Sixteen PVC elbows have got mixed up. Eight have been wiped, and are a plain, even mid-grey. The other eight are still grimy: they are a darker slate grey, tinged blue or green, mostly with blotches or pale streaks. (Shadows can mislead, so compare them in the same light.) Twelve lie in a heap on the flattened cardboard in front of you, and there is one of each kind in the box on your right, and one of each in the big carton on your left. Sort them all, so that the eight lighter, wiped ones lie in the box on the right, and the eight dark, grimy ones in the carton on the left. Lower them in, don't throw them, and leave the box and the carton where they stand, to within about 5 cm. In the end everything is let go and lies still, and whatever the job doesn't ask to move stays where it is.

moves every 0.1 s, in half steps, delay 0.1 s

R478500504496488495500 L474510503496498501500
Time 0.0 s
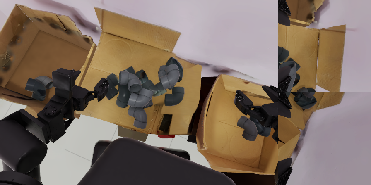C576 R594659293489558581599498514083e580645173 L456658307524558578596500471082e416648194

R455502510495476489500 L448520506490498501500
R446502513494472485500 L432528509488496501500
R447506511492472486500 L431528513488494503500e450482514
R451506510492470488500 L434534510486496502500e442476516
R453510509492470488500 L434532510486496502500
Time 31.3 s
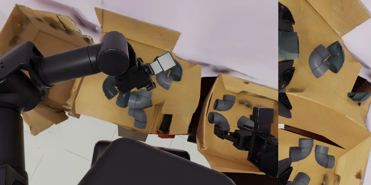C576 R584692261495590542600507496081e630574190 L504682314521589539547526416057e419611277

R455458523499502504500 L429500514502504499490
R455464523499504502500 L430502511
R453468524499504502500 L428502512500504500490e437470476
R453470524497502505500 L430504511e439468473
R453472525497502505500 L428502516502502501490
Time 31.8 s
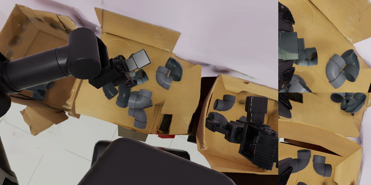C576 R573683265494592539599510491081e630577194 L486683317523589538544525414057e403607271

R454474527499504504500 L430506511502504499490
R451478526499504504500 L430506511
R453480525497504505500 L428506512502504501490
R451480526 L430506511
R454482527499504502500 L430508511500504500490
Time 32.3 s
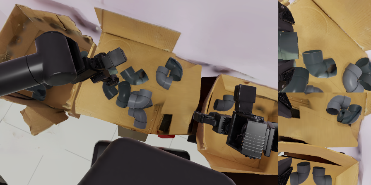C576 R561678271492593536598513487081e630587202 L468685321525589538541526413057e389600262

R451484524497504505500 L430510509
R451486526497504505500 L428510512502502501490
R453486525497504503500 L432510509502504499490
R451488526497504505500 L432512509
R451488526497504505500 L427514512501502502490
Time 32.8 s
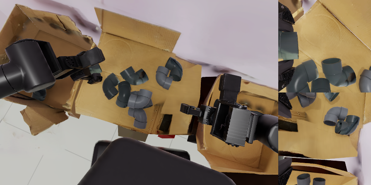C576 R548675276490594532597516483081e627599213 L451687323527589538538526411057e379595251

R453492524497504503500 L428514510
R451492524497504503500e470550540 L430516509500502500490
R452496522497506505500e468546540 L430518509500504500490
R450498522497506505500 L427522508
R452504520497504503500 L431524507500502500490
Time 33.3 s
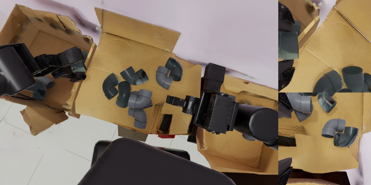C576 R536674281488595530596519478081e619611224 L433691326528589537535527410057e375592243

R449504518497504503500 L431526507
R453508517497504503500 L434532508500502500490
R451508518497504503500e469510544 L438536507
R453512517495504504500e469504546 L447548504498502501490
R453512517 L457556502498504501490
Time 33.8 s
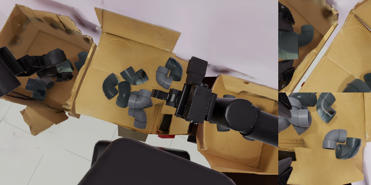C576 R524675285487595527594521474081e611618233 L419698328529588537533527410057e373592240

R459512516497502503500 L477560498e510534507
R464510512 L489554497e512534505
R472508512498504501500e480490533 L499546496499502498490
R485504506e493478529 L500524500
R490504507 L498518501
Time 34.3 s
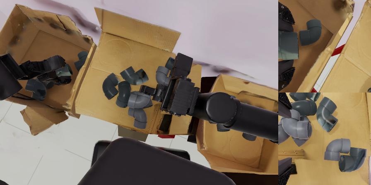C576 R513678288485596525593522471081e603620241 L413711329530589535531526408057e376599242

R487504506498500501500 L502520501
R485504504 L502522499
R487502506e496480522 L502518499
R489502505e498474523 L502514499
R493500506 L502514499
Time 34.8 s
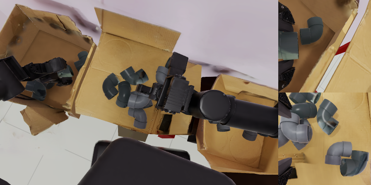C576 R510679290484596524593522470081e601617246 L412716329530588535531526409057e377602244

R493502504500502500500 L502512499
R490502503 L502512499
R492502502e497480518 L502512499500502500490
R496502499e500478516 L502506499
hold
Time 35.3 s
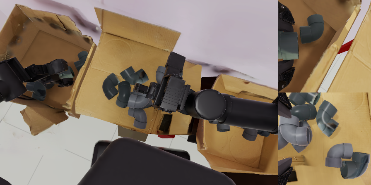C576 R508680290485596524592522469081e600615249 L412719329530589535530526408057e378603245

hold
hold
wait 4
R496528507502498508500 L506526498
R490556517504496513500 L510554497
R498574515501498510500 L508570492
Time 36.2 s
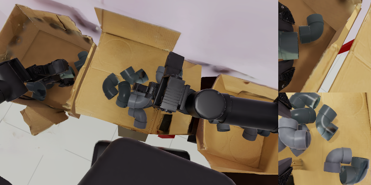C576 R506681291481595526592526471081e600614249 L413720329531588536530527408057e379604245

R494572514501498510500 L502570493
R493562512 L497558497
R493554510 L497550497
R492538508499500498486 L498536499
R497530505499502498486 L498526499
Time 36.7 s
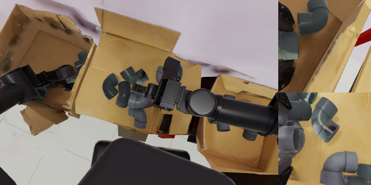C576 R503697296474593526590533473080e598619247 L414737328531588535530526408057e387615249

R501516502500500500460 L498514501501500502514
R502508499498500501460 L498506499501500502514
R504504501499500498460 L499502498500500500512
R504502501499500498460 L499502498500500500506
R504502501499500498460e500508494
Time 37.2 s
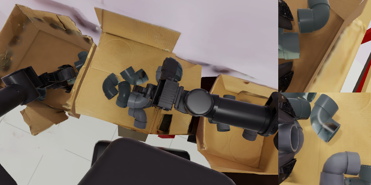C576 R502700296474593526590533473058e597620248 L414739328531588535530527408069e388617250

R504504501499502498460e500508494
R504504499
R502502499
R505472496 L494478493
R507442496 L488456487
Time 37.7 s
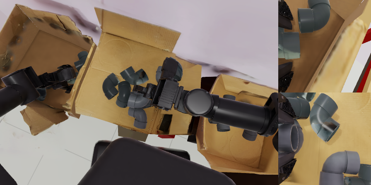C576 R503699296475593525591532472058e597620247 L414739328530589535530526408070e387615249

R523428494 L487432489
R540432487500500500490 L491420490499498498500
R548452480 L499418496499498498508
R539462483500498500490e538484471 L502420501500498500508
R533474485 L507436502499500498506
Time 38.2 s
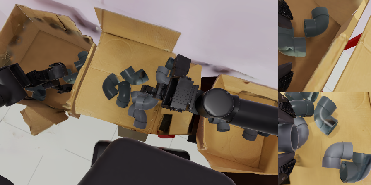C576 R512687292476594524591530472058e606614243 L411722324530589534531525408073e378604243

R535478484499500498490 L507436504499500498508
R542478480 L507430502498498501505
R535480484499500498490 L510434506
R535480484498500499490 L522436506499498498500
R542478480 L534436501
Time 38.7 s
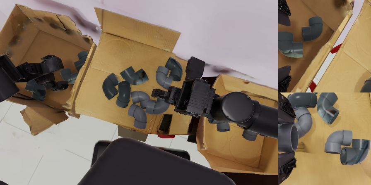C576 R522683286478595521592527472058e613610237 L413707324529590533532523408082e373595239

R538482487499500498490 L533444505499500498500
R539480483499498498490 L536456502
R552476477499498496490 L546458500498498501500
R562476477499500496490 L558462500
R558476476499500496490 L559466502499500498500
